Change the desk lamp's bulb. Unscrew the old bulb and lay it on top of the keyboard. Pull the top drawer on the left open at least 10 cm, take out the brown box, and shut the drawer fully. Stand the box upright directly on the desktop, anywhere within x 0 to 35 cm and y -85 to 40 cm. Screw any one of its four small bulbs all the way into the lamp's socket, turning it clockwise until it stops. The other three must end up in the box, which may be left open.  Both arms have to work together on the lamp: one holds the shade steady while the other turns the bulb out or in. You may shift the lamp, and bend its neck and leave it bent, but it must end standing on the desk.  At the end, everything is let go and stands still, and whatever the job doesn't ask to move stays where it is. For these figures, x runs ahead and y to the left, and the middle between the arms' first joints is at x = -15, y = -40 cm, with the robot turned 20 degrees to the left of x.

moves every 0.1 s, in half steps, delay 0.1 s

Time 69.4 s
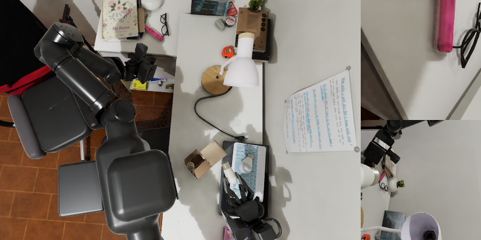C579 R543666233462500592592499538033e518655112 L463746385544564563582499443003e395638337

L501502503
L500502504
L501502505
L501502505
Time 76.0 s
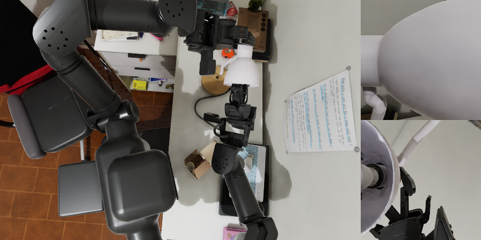C579 R553652318507468594436426479033e551655181 L559645345588548507453583530050e429594322

R501496510
R502496508
R500496507
R502496508
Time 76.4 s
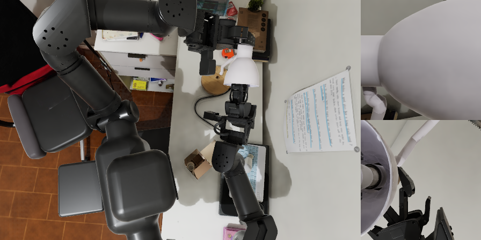C579 R553652319507468594436426479033e551655183 L559645345588548507453583530050e429594322

R501494510
R501494510
R499494509
R500496507
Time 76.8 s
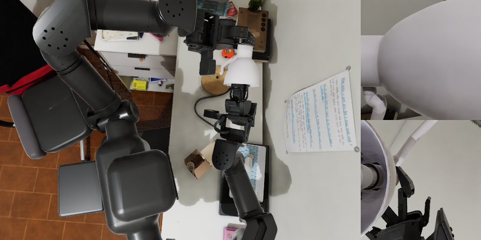C579 R553651321507468594436426479033e551655185 L559645345588548507453583530050e429594322

R499496509e500510504
R499496509e499510506
R499498509
R498498511
